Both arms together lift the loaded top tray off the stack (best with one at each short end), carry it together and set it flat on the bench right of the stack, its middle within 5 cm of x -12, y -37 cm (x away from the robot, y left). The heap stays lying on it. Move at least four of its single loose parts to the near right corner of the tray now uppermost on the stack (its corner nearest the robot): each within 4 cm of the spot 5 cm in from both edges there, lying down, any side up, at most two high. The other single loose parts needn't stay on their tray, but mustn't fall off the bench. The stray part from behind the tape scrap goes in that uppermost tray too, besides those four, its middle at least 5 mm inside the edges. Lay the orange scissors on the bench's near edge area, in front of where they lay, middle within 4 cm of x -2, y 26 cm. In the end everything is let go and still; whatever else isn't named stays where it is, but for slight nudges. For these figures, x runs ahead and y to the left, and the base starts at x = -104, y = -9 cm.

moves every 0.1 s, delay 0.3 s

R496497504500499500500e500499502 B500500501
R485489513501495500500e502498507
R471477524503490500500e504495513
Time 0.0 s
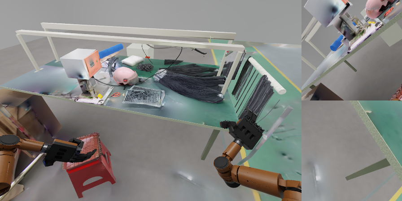C539 R631662389487570570401497485150e630633281 L373690368469538587595509530151e360637273 E500539

R457467533504486500500e505493520
R443459536505481499500e506490525
R430453534505477497500e508487528
R421452528504475494500e508484531
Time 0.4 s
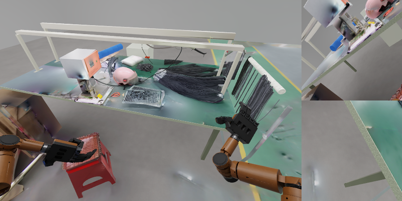C539 R622655396479568570403497474150e632631285 L373690368469538587595509530151e360637273 E500539

R413455517504473491500e508481533
R410463504503472489500e509478533
R412475491501471485500e510477531
R418489479500472482500e511475529
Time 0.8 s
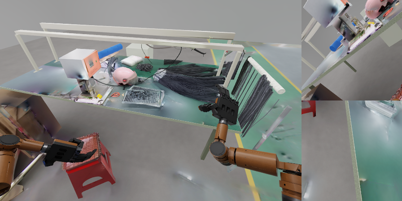C539 R588635410459567562420506441150e635625298 L373690368469538587595509530151e360637273 E500539

R429505469499473480500e510474527
R442520462498474478500e512474524
R459533459497477477500e511475521
R476542459496480477500e511476518
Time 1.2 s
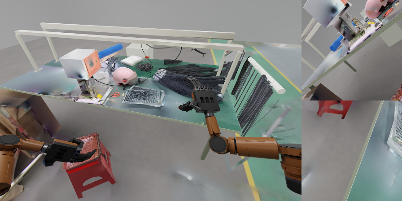C539 R550628403454578542457522413150e640614311 L373690368469538587595509530151e360637273 E500539

R490546461496483478500e510478515
R502546464496486480500e509480512
R509542469495489483500e509483509
R512535476495492486500e508487507
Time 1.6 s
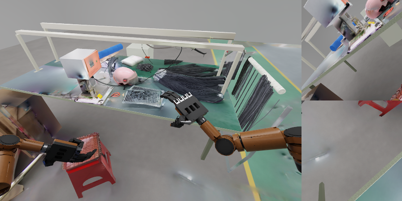C539 R534644385473593524498524403150e645604320 L373690368469538587595509530151e360637273 E500539

R512525483497494490500e506490505
R508514490498496494500e504494502
R503505497e501498501
R500500500
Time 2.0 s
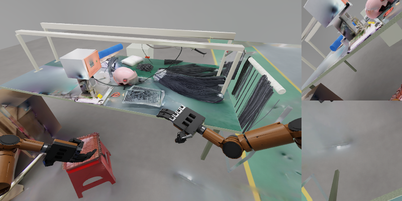C539 R537661372494599515519516403150e648597324 L373690368469538587595509530151e360637273 E500539

hold
hold
hold
L502500500e500500501
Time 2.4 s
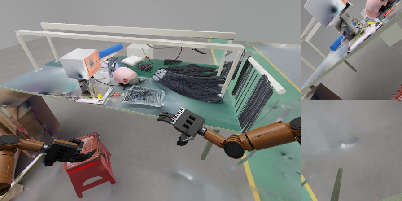C539 R539664371497599513521514403150e649596324 L373690368469538587595509530151e361637273 E500539

L508500502501503501500e501500502
L516500504501507502500e502499505
L524499505502509503500e503499507
L531498506503512504500e505499508
L537498506504514505500e506498510
L543497506505517506500e506498511
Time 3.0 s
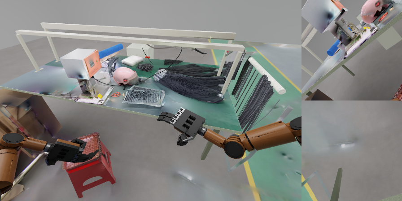C539 R539664371497599513521514403150e649596324 L378690369474536590597510524151e361636275 E500539

L547496504506519507500e506497514
L550494504508521508500e507496514
L553493501509524509500e507495517
L554491499510525510500e507494518
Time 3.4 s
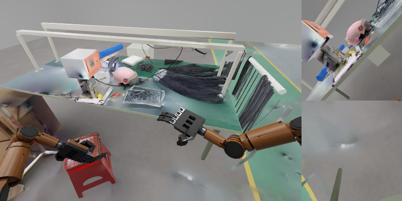C539 R539664370497599513521514403150e649596324 L396689372494528596598518501151e364635280 E500539

L553490497512526511500e507493518
L552489494513528511500e507492519
L550489491514529512500e507491520
L547489490516530513500e506490520
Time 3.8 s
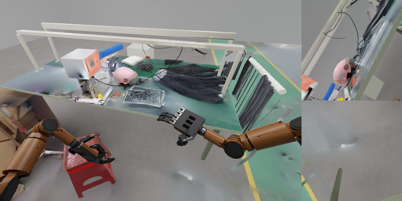C539 R539664370497599513521514403150e649596324 L419686372528515595588535468151e367633287 E500539

L543488488517531514500e505488521
L538489486518532514500e504487521
L534490486518532514500e503486521
L528490486519531515500e503485521
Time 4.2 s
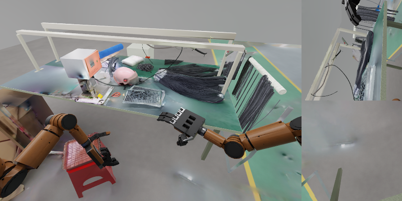C539 R539664370497599513521514403150e649596324 L439682368562505578562557446151e369630294 E500539

L522490487520531516500e501485520
L517492488521531516500e501484520
L512492490521531516500e499483519
L507493491520530516500e499482520
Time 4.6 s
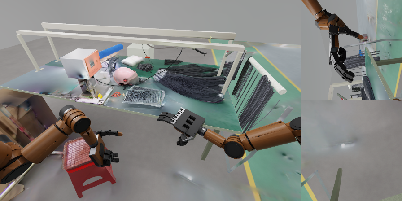C539 R539664370497599513521514403150e649596324 L455678361594508534511585449151e370623304 E500539

L503493494520529516500e498481519
L499493496521528517500e498480518
L496493498520526517500e498480518
L493493501519525516500e497480516
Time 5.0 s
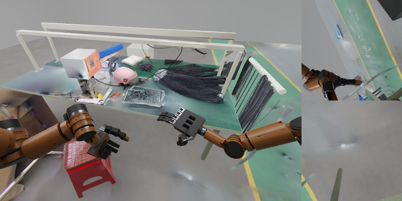C539 R539664370497599513521514403150e649596324 L459675356595529492470594483151e370615313 E500539

L491492503519524516500e496480515
L489491503518522516500e497480514
L490491504517520514500e496480513
L489491506516518514500e496481512
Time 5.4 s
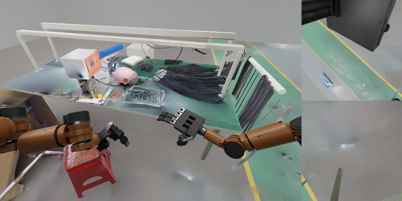C539 R539664370497599513521514403150e649596324 L457672355575558470449581529151e369607320 E500539

L488491506514517513500e497482511
L489491506513515511500e496483510
L489492506512512511500e498485508
L491493504510511510500e499487506
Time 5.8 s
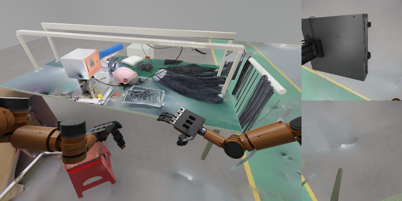C539 R539664370497599513521514403150e649596324 L452668357549581468447557563151e367598326 E500539

L493494504508509507500e497489505
L494495504506507505500e498491504
L495496502505505505500e499494503
L498497501503502503500e500497501
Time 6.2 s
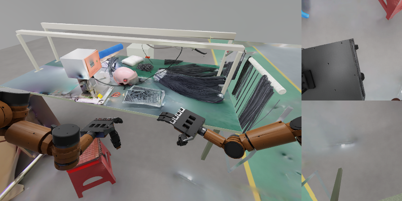C539 R539664370497599513521514403150e649596324 L447665359530592476453536581151e366592329 E500539

Le500499501
hold
hold
hold
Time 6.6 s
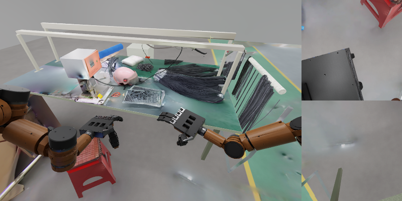C539 R539664370497599513521514403150e649596324 L446663360523595480456529585151e365590330 E500539

hold
B505501500
B510501500
B515501500
B519502500
B520502500
B521503500
B521503500
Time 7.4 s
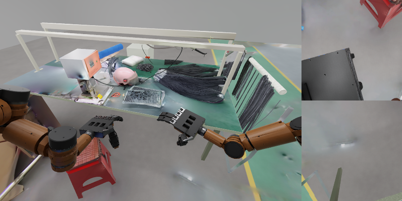C539 R539664370497599513521514403150e649596324 L446663360523595480456529585151e365590330 E500539

B521503500
B521503500
B521503500
B521503500
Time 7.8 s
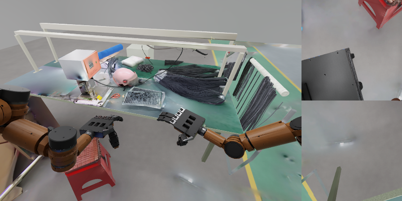C539 R539665373497599513521514403150e648597325 L446664363523595480457529586151e365591334 E500539

B521503500
B521503500
B521503500
B521503501
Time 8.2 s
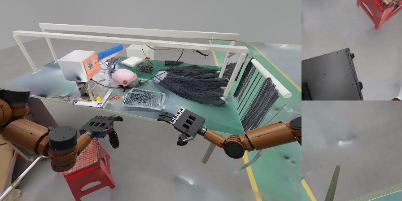C539 R540665375497599513523514404150e651597330 L448665364523595480455529585151e368591333 E500539

B521503500
B520503500
B520503500
B520503500
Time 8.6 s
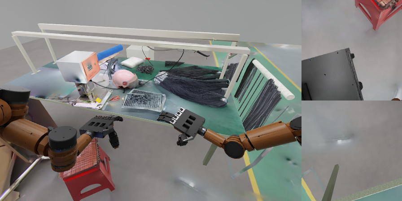C540 R537668373497599513521514403150e647600326 L444667363523595480457529585151e364594333 E500539

B521503500
B521503500
B521503500
B521503500
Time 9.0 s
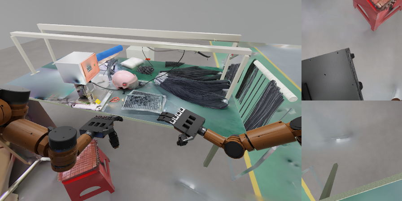C539 R538664374497599513522514403150e648596328 L445664363523595480456529585151e365590333 E500539

B521503500
B521503500
B521503500
B521503500
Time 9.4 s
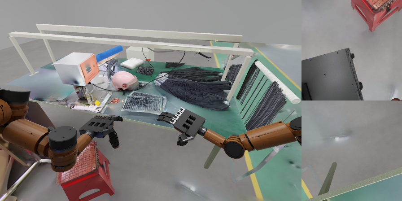C540 R538663374497599513522514403150e648595328 L445663364523595480456529585151e364589334 E500539

B521503500
B521503500
B521503500
B521503500
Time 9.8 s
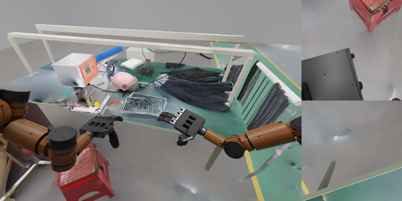C539 R539664376497599513521514403150e649596329 L446663366523595480457529586151e366590337 E500539

B521503500
B521503500
B521503500
B521503500
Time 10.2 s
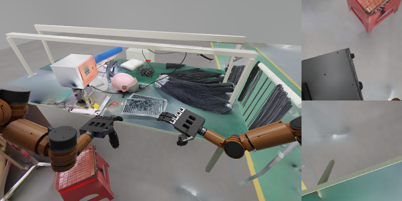C540 R537665373497599513521514403150e647597327 L444665363523595480457529585151e364591334 E500539

B521503500
B521503500
B521503500
B520503500
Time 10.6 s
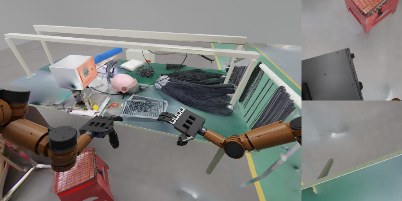C539 R541667373497599513522514403150e652599327 L448666362523595480456529585151e368593331 E500539

B520503500
B520503500
B521503500
B521503500
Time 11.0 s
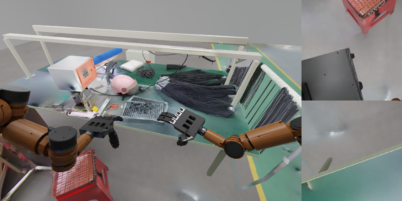C539 R536664374497599513522514403150e646596328 L443664363523595480456529585151e363590332 E500539

B521503500
B521503500
B521503500
B521503500
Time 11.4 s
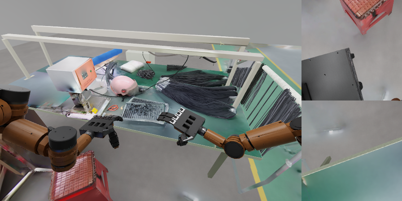C539 R538662374497599513521514403150e648594327 L445662364523595480457529586151e364588335 E500539

B521503500
B521503500
B521503500
B521503501
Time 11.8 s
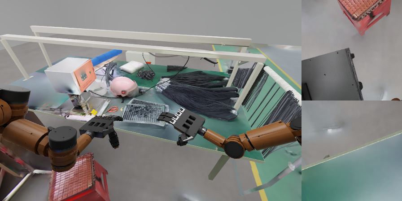C539 R539664374497599513521514403150e649596327 L446664363523595480456529585151e365590333 E500539

B521503500
B521503500
B521503500
B521503500
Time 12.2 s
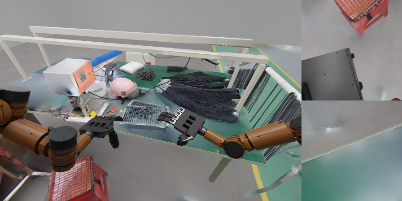C539 R540662378497599513521514403150e650594332 L447662368523595480456529585151e367588338 E500539

B521503500
B521503500
B521503500
B521503500
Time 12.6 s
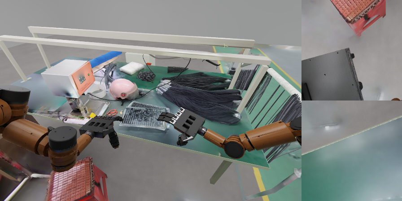C539 R538661376497599513521514403150e648593329 L444661366523595480457529586151e364587337 E500539

B521503500
B520503500
B520503500
B520503500
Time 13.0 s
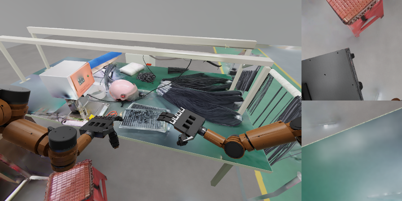C539 R539662376497599513521514403150e649594329 L446662366523595480457529585151e365589336 E500539

B521503500
B521503500
B521503500
B521503500
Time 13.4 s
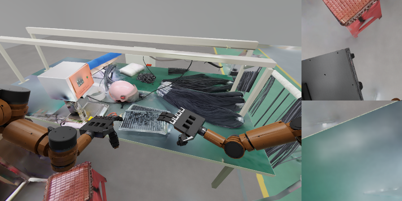C539 R541665374497599513521514403150e651597327 L448664364523595480457529586151e367591335 E500539

B521503500
B521503500
B521503500
B521503500
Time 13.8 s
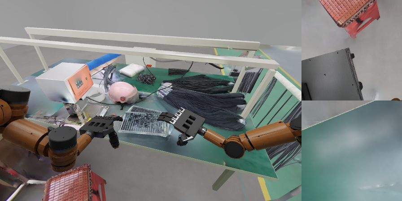C539 R539666374497599513521514403150e649598327 L446666364523595480457529586151e365592335 E500539

B521504500
B521504500
B521503500
B521503500
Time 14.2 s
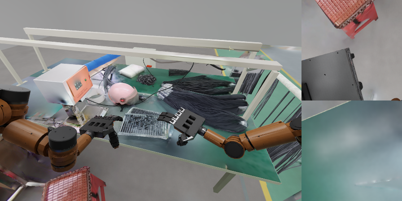C540 R538666375497599513520514403150e648598328 L445666366523595479457529586151e365592337 E500539

B521503500
B521503500
B521503500
B521503500
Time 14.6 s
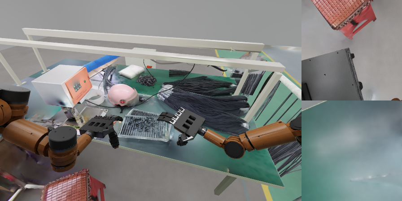C539 R540664376497599513522514403150e650596329 L447663365523595480456529585151e366590335 E500539

B521503500
B521503500
B521503500
B521503500
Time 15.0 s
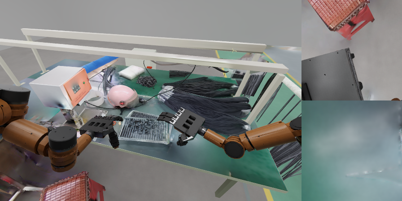C539 R535661376497599513521514403150e645593329 L442661366523595480457529586151e361587336 E500539

B521503500
B520503500
B520503500
B520503500
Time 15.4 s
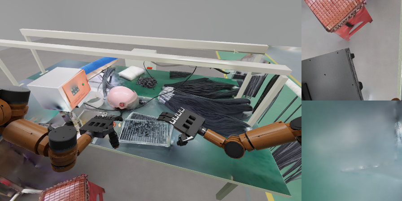C540 R533667372497599513522514403150e644599326 L440666361523595480456529585151e360593331 E500539

B521503500
B521503500
B521503500
B521503500
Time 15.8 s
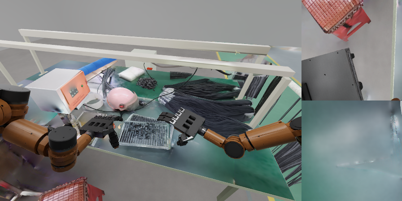C539 R538665373497599513521514403150e648597327 L445664364523595480457529585151e365591334 E500539

B521503500
B521503501
B521503501
B521503500
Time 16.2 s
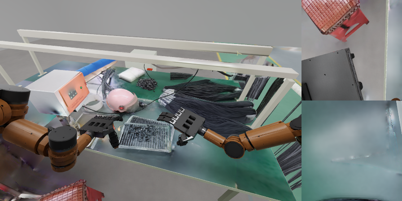C540 R539665375497599513522514403150e649597329 L446665364523595480456529585151e366592333 E500539

B521503500
B516503500
B511502500
B506502500
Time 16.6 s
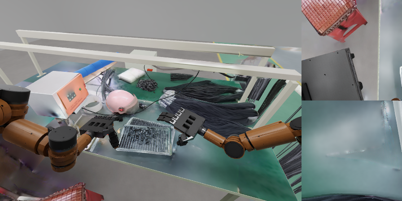C539 R538659373497599513521514403150e648591326 L445659362523595480456529585151e364585332 E500539

hold
hold
hold
R500501500501500500460 L499501501500500500460
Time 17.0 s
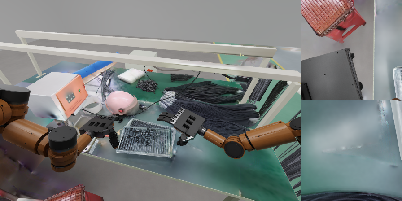C539 R543667373497599513521514403150e653599327 L450667363523595480456529585151e369593333 E500539

R500502501501500500460 L499502501500500500460
R499502501 L500502500500500500460
R499502501 L500502500500500500460
R500502501 L500502501e505493504
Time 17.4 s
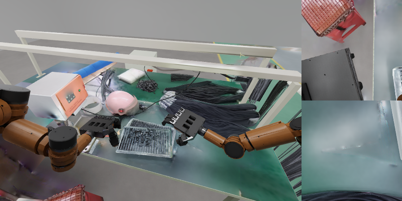C539 R543667373497599514521514403111e653599327 L450667363523595480456529585112e369593333 E500539

R500502501e502505495 L500502501e506492504
R499502501e502506495 L500501501
R499502501 L500502500
R500502501 L500502500
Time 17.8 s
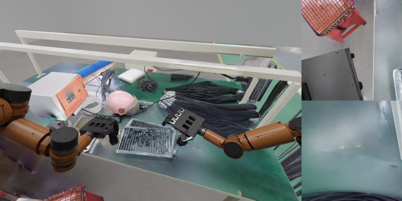C539 R543668374497599514522514403111e652600327 L449668363523595480456529585072e370592333 E500539

R500502501 L500502500
R499502501 L500502501
R499502501 L500502501e505496502
R500502501 L500502500e505496503
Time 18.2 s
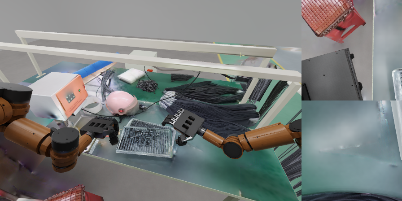C539 R542669374497599514521514403111e652601326 L449669363523595480456529585072e371592333 E500539

R500502501 L500501501
R499502501 L499502501
R499502501500499500500 L500502500500499500500
R500502501e502504496 L500502500
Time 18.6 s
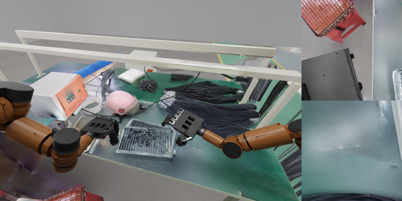C539 R542670375497599514521514403111e652602326 L449670364523595480456529585072e372591334 E500539

R500502502e502505496 L500502500
hold
R500501501 L500502500
R500502501 L500502501
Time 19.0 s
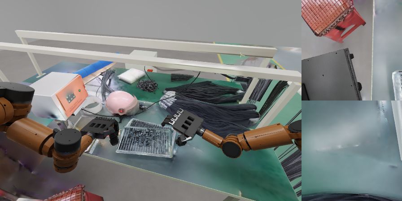C539 R542671375497599514522514404111e652602325 L449670364523595480456529585072e372592334 E500539

R499502501 L500502501
R499502501 L500502500
R499502501 L500502500e504497502
R499502501 L500502500e504497502
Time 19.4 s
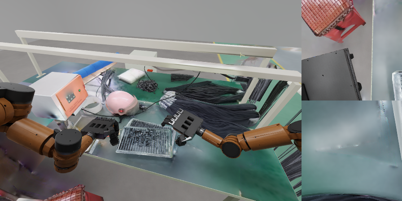C539 R542672375497599514522514403111e652603325 L449671364523595480456529585072e372592333 E500539

R500502501 L500501501
R500502501 L499502501
R499502501 L500502501
R499502501500499500500 L500502500500499500500
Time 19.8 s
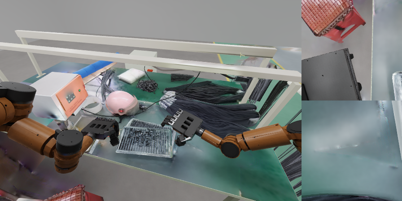C539 R542673376497599513522514403111e651603325 L449672364523595480456529585072e373591334 E500539

R499502502 L500502500
R500501502 L500502500
R500501501e501504497 L500502500
R499502501e500505497 L500502501
